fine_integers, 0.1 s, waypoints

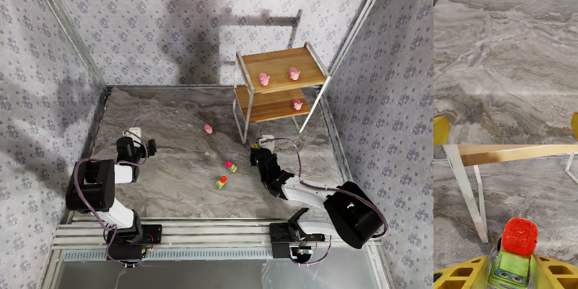R 314 -182 119, 91 1 -42, 0 -100 -2, 32. L 378 329 70, 87 5 -48, 5 -100 -1, 93. Camera -167 0 959, 51 -1 -86, -1 -100 0
31396,-18179,11907,-26238,159,-16856,3210,37831,32852,6976,-26744,-586,-15776,9300

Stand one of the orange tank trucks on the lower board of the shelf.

37281,-22533,22876,-22913,-5107,-16804,2254,37845,32852,7004,-26736,-584,-15788,9300
